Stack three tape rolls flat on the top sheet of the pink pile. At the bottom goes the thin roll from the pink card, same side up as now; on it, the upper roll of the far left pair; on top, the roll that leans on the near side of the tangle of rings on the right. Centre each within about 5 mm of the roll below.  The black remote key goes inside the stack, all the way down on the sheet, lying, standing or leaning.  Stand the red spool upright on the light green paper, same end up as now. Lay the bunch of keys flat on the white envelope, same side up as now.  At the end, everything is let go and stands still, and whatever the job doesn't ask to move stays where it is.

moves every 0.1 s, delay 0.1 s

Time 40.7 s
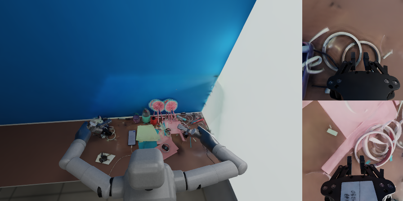C548 R584789396484587547552467579016e624699299 L398789397541588524566490425017e380701308

L496493501492509505500e516496525
L496492500492508505500e515497521
L496492500493506505500e514497518
L498492501495504504500e511497514
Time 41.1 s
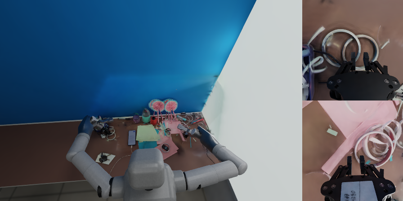C548 R584789396484587547552467579016e624699299 L397786396536593508556485419017e386700317

L497494500496503503500e508498509
L498497500498502502500e505499506
Le502499502
hold
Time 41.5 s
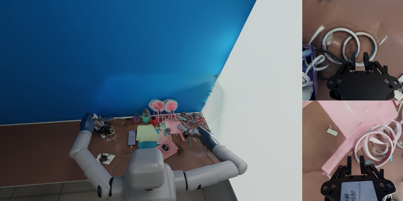C548 R584789396484587547552467579016e624699299 L396784396533594502554483417017e388699320

hold
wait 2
L504508500501500502500
L506514499502500503500
L504511496
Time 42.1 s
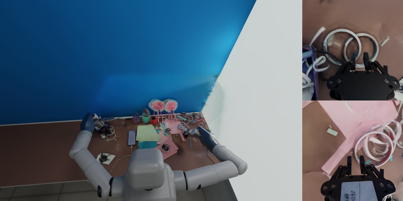C548 R584789396484587547552467579016e624699299 L397786397531595504554485417017e388699320

L502510496
L502511498
L503510498
L503508500e503497503
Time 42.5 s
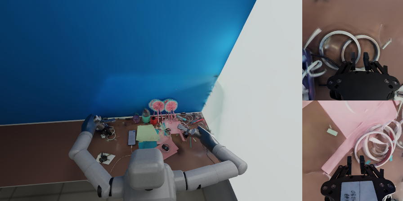C548 R584789396484587547552467579016e624699299 L398790396530595504554486417017e388700320

L503507501e503496504
L499507499
L501506500
L502505500
